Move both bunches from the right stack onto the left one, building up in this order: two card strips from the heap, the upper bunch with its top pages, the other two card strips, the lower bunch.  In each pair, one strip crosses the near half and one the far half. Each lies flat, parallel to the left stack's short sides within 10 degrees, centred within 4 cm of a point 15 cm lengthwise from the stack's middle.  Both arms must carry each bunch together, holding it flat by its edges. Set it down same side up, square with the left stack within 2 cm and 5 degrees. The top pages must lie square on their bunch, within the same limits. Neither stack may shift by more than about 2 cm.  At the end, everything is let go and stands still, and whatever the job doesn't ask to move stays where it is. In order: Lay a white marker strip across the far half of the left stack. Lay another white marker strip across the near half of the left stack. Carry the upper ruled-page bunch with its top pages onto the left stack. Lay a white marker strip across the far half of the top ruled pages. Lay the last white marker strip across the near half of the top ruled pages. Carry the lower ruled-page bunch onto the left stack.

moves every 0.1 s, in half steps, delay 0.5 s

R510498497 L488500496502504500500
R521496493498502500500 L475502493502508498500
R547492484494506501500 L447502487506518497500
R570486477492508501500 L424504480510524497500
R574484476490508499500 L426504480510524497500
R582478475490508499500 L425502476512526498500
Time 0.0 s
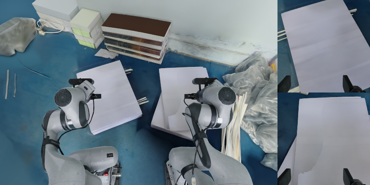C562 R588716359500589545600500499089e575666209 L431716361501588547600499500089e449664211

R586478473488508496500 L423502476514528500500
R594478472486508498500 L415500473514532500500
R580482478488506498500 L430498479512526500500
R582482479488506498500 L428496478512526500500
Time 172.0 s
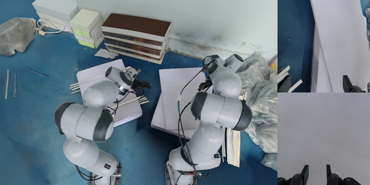C562 R623764395470595496588530536034e583647308 L521759396567574507574436480089e454642297

R594566523490526499495 L573560546484486496483
R574554520490520499500 L553548539488486496492
R564548521490518497495 L545540538490486497487
R554540521492516497495 L538532533492486497487
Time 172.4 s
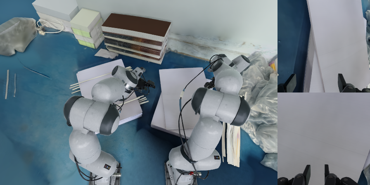C562 R635768398467594498591532525026e587652316 L532765400568573504573433487075e459647306

R548534520492516497495 L534524531492488497488
R544530518492514497500 L531520526492488497500
R540526515494512497500 L527516524494488499500
R534522515494510497500 L522512519494488499500
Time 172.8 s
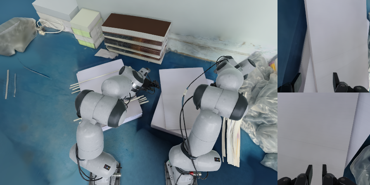C562 R644775398466594499593534516021e591658323 L540773404569572502572431492058e464652314

R531520512494510499500 L518510519494488499496
R527520512494510499500 L516508516494488499500
R527520512494510497500 L514508516496490499500
R527520512494508497500 L514508516496490497500
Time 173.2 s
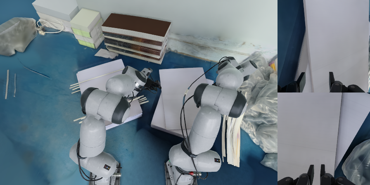C562 R650780400466594499593534509016e594663327 L546778407570571500571430496045e468657319

R523516511494506497500 L512504516496490497500
R519512511496506497500 L506500513496490499500
R515510510496506497500 L503496510498490500500
R513508508496504497500 L501494508498490500500
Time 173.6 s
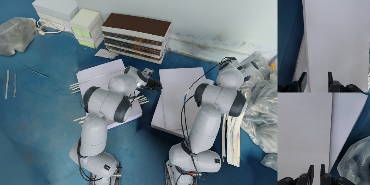C562 R653782400465594500593535506016e596666329 L548780408570571500571430497040e469659321

R511506508496504497500 L501494508498490500500
R511506508496504497500 L499494508498490500500
R509506505 L499494506498492500500
R508506503 L497494504
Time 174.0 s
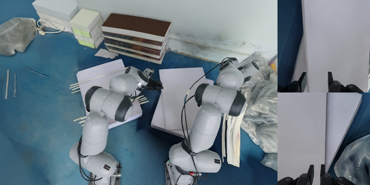C562 R654783401465594500593535505016e597667330 L550781409571571499571429498041e470661323

R504504501 L498494502
L496494499
L496496499
L496496497
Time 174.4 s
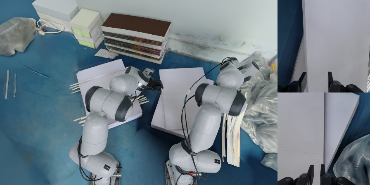C562 R655783401465594500594535503016e597668330 L550781409571571501571429500041e470661323

L498496498
L499496496
L499496496
L499496496
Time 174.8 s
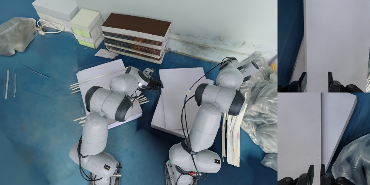C562 R656784402466594499594534502016e598669331 L550781410571571502571429502041e470661323

L499498496
L499500496
L497502496
L497502496
L497502496
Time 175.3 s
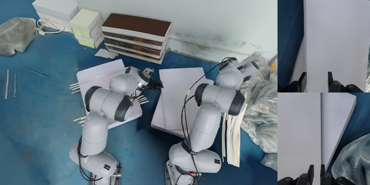C562 R656784402466594499594534502016e598669331 L550781410571570502570429502041e470661323

L499502496
L499500496
hold
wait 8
R498506498 L500506500
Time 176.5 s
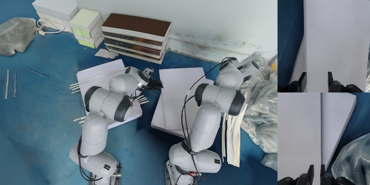C562 R656784402466594499594534502016e598669331 L550780410571571502570429502041e469660323

R496510499 L502510498
R494520499 L504520499
R492528501 L506530499
R490536503 L508540499502502500500
R491542505503502496500 L512550504
R497544508 L511554508
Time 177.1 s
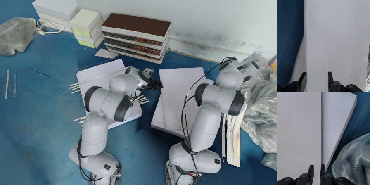C562 R656784401465594499594535502016e598669331 L550780409571571502571429502041e469660323

R499542510503502494500 L513554512
R502534512503502494500 L510542515
R504532515505500495500 L511536520
R506532517505500495500 L513532524
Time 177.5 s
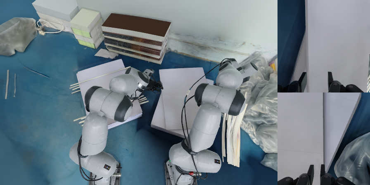C562 R654786400464593498593536501016e597669331 L550782408571571501571429502041e470661323

R506532517505500495500 L513530526
R508534515 L512532528
R508534515 L512534528
R508534515 L512532528
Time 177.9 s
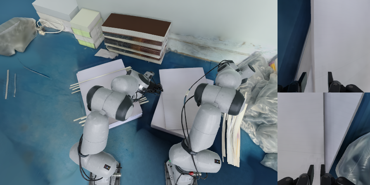C562 R652790399464593497593536501016e597669331 L550788406570571499571430502041e471663325

R508532515503500496500 L512530528
R510532515 L512526528
R510532515 L512522528
R510532515 L511518526
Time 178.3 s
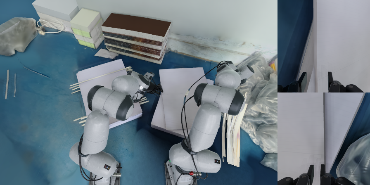C562 R652792399465594497594535501016e597669331 L550790405570571499571430502041e471664326

R510532515 L511516526
R510532515 L511516526
R508530515 L509516521
R508530515 L506514515
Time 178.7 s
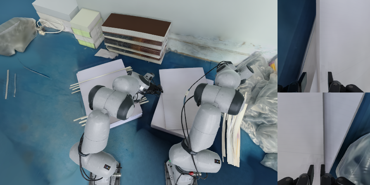C562 R652792399465594497594535501016e597669332 L551792405570571499571430502041e472665326

R508530515 L503508508
R508530515 L501502504
R508530515
R508530515
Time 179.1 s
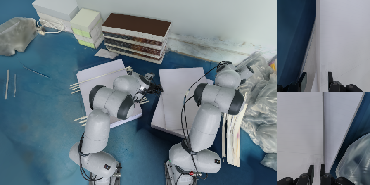C562 R652792399465594497594535501016e597669332 L552793408571571501571429501041e472667327

R508530515 L499498496
R508530515 L499498496
R508530515 L499498496
R508530515 L499498496
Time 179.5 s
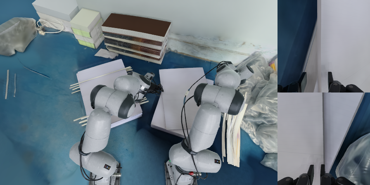C562 R652792399465594497594535501016e597669332 L552795409571571502571429501041e473668329

R508530515 L499498496
R508530515 L499498496
R508530515 L499498496
R508530515 L499498496
R508530515 L499498496
R508530515 L499498496
R508530515 L499498496
R508530515 L499498496
R508530515 L499498496
R508530515 L499498496
R508530515 L499498496
R508530515 L499498496
R508526515 L499498496
R510520517
R510512517
R511502520504500497500
R513498520504500497500
R515494520504500497500
R518498519
R518502517
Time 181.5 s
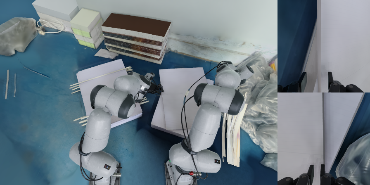C562 R652792399465594497594535501016e597669332 L552795408571571501571429501041e473668329

R516508516
R516514514
R516520514
R514524514
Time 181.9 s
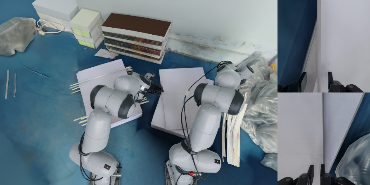C562 R652792399465594497594535501016e597669332 L552794408571571501571429501041e472668328

R514526514
R514524514
R514520514
R512520514
R512520514
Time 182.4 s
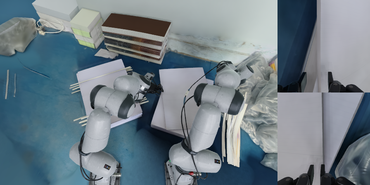C562 R652792399465594497594535501016e597670332 L552794408571571501571429501041e472668328

R512520514
R512520514
R512520514
R512520514
R513520512
R513520512
R513520512
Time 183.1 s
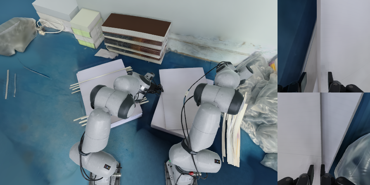C562 R652794399465594497594535501016e597670332 L552794408571571501571429501041e472668328

R513518512
R513518512
R510518513
R508518513
R500518512502500498500
R494518513
R488518513
R482518514502500500500
R476518513
R472518512502500502500
R466518512
R460518513499500504500
R452518512499500506500
R446518511499500508500
R438518510499500508500
R432518509499500510500
R426518508499500510500
R420518508499500510500
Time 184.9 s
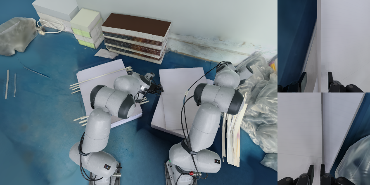C562 R652794399465594498594535501016e597670332 L552794408571571502571429501041e473668328

R419518505499500508500
R419518501499502508500
R421518500499502508500
R424518498499504508500
R436518496497504506500
